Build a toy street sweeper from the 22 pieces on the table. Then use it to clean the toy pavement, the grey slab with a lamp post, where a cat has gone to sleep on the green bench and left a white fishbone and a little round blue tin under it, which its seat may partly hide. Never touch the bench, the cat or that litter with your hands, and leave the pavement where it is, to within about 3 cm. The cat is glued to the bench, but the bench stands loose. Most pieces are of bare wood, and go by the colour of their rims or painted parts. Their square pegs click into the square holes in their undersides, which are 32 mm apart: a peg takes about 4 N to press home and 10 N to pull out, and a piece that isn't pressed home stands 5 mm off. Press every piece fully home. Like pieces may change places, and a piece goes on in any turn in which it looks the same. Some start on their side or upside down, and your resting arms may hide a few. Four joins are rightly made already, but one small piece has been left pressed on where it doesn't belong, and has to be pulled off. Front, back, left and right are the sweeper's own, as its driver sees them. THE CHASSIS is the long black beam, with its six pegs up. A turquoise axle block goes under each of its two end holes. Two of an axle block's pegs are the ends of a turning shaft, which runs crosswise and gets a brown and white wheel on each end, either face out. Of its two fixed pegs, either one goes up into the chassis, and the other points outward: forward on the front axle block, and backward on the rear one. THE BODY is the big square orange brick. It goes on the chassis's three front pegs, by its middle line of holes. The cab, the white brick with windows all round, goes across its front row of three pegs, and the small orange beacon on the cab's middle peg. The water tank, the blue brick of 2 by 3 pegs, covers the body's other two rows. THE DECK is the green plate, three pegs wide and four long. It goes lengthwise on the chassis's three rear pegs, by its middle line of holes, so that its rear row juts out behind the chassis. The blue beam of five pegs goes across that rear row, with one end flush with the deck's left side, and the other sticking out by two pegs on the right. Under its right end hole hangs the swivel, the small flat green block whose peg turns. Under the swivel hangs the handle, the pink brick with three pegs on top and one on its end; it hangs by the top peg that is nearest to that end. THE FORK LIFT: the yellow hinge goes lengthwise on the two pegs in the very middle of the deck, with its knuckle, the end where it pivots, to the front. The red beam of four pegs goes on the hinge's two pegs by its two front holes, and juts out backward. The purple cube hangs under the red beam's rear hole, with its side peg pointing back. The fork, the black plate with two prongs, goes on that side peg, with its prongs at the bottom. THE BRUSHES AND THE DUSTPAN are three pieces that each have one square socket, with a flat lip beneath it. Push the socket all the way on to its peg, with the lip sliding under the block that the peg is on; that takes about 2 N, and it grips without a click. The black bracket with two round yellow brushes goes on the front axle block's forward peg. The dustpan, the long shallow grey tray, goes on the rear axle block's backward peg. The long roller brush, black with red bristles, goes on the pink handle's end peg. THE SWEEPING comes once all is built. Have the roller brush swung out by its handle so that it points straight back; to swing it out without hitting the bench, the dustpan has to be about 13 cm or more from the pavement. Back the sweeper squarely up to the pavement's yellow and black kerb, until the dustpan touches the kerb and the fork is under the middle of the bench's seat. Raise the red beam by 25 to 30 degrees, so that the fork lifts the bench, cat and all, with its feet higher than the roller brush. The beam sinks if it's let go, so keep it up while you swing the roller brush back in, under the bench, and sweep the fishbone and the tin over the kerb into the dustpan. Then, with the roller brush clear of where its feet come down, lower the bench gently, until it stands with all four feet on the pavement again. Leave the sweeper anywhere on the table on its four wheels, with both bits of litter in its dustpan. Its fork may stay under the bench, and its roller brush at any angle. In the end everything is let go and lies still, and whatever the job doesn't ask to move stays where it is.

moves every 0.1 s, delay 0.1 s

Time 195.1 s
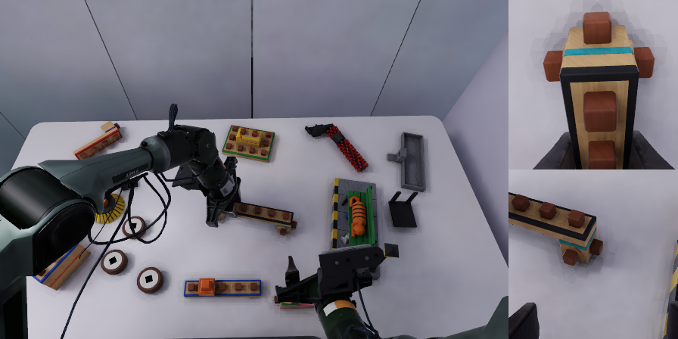C557 R528656299487561579599500516071 L492669325524597492521503598031

R489477527502499512500 L499502499
R487477531503498512500
R486477534503498512500
R490477537503499511500
R495477539504499509500
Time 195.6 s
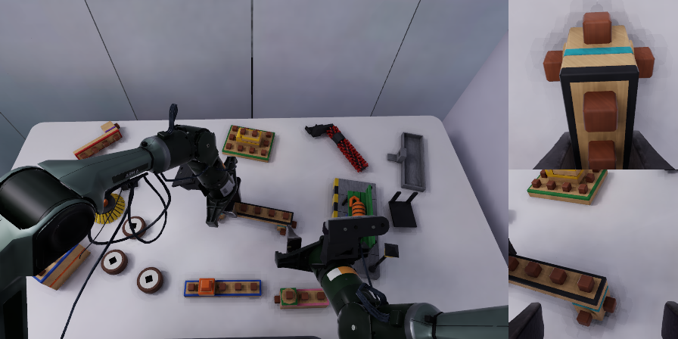C557 R526649311479555581598514516067 L492669325524597492521503598031

R499477539504499507500
R505478538504499505500
R511480538504500503500
R515482538504501502500
R520484536503501500500
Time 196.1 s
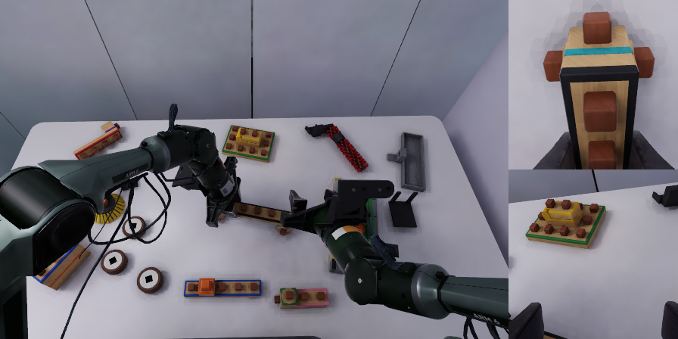C557 R528642327477551583597520515067 L492669325524597492521503598031

R524488535502502498500
R527491533501502497500
R531495530500503496500
R533497528499503495500
R535499526499503495500
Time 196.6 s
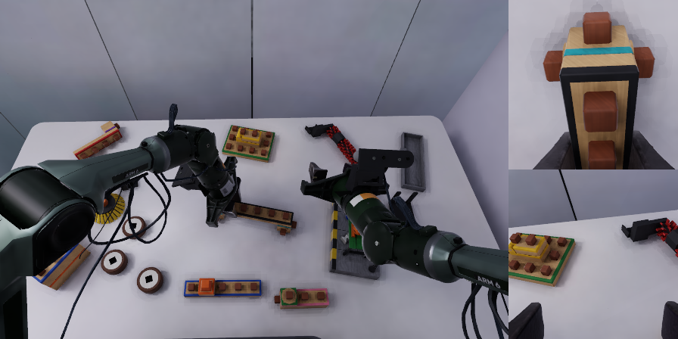C557 R540639340482550585598517511067 L492669325524597492521503598031

R537501524498504495500
R539502522497504495500
R539502520497504495500
R540504518497505495500 L499493499
R541506516496505494500 L500485499
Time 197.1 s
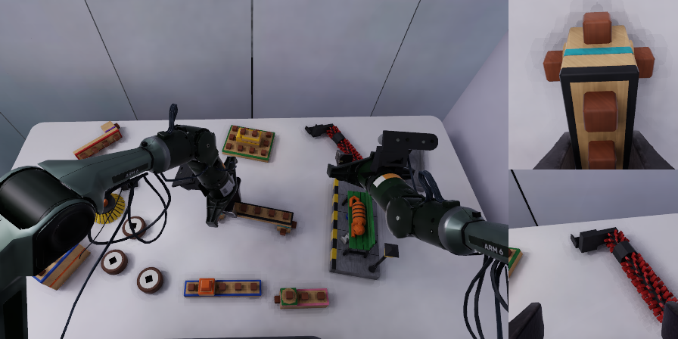C557 R556642349491554584599510504067 L492669325524597492521503598031

R542507514496505495500 L500479499
R543509512495505495500 L497476501501498497490
R543510511495506496500 L495472506505495493490
R542511510495506496500 L494469508507494491490
R542512508495506497500 L493470510509491489490
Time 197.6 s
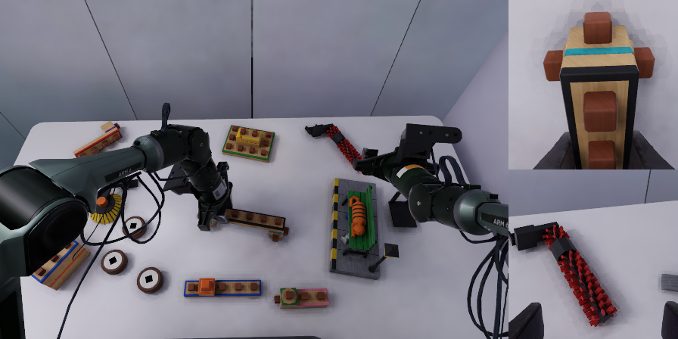C557 R573647353501560580600504496067 L486668320521596484517513598031

R542514507495506497500 L491472512511489488490
R542515506495507498500 L490474512512488487490
R541519505494507498500 L488476511513487488490
R539521505494507499500 L486477512513487489490
R536521504495506500500 L487478512514487490490
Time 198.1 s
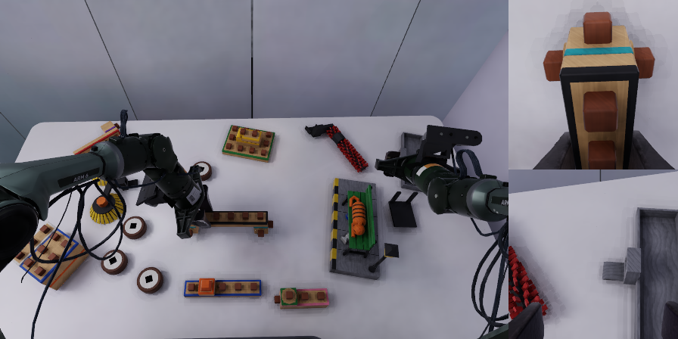C557 R589656354510567574599500487067 L476665317531594489501512599031

R526513503497504500500 L493479515513490492490
R520512504497504500500 L495480516513492493490
R516511505498503500500 L496480516513493494490
R515512504498503501500 L496481515513493495490
R515510503499503501500 L497481516513493495490
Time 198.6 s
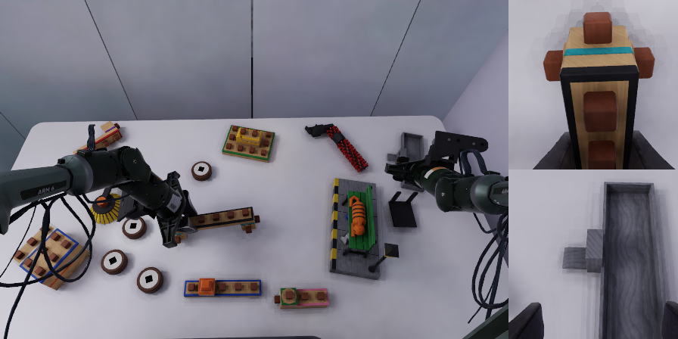C557 R597664355513572569598500482067 L470665315536593496489509599031

R513507504500503501500 L499481517512494496490
R511503505 L500481518512495496490
R510501506501502500500 L500481519512496496490
R510500506 L500481519512496496490
R510501506501502500500 L501481518512496497490
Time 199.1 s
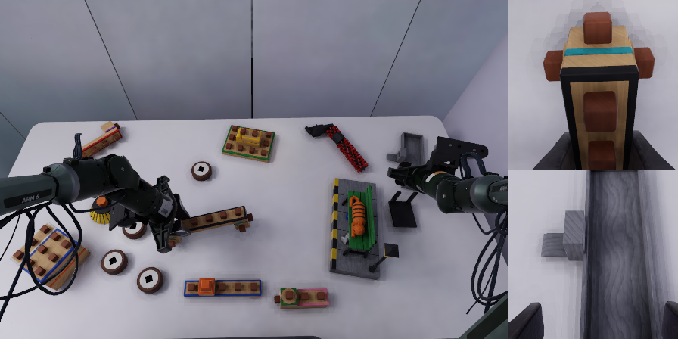C557 R600670354513574566598501479067 L466665314537593499482508598031

R509501505 L501481518512497497490
R508498505 L503481519511497497490
R507495505 L504481520511498497490
R506493506 L506481521511499497490
R505493506 L506481520511499497490
